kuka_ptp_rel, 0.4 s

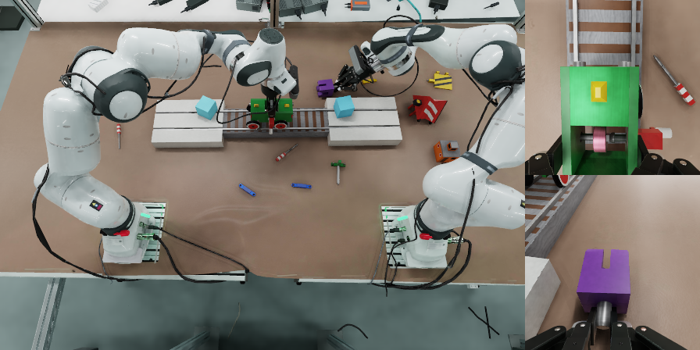R joints -24 53 38 -102 24 140 -118, 600 -273 22, -13 69 -71, 98 18 -1, 17. L joints -28 34 -25 -97 15 127 29, 426 6 130, -3 -2 -100, -100 -1 3, 72. Camera -248 14 1157, 36 2 -93, 1 -100 -2

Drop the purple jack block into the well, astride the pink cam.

R: GRIP(0.0)
L: PTP_REL {A1 -0.27, A2 -0.56, A3 0.37, A4 -0.95, A5 0.40, A6 1.12, A7 -0.42}
L: GRIP(31.1)
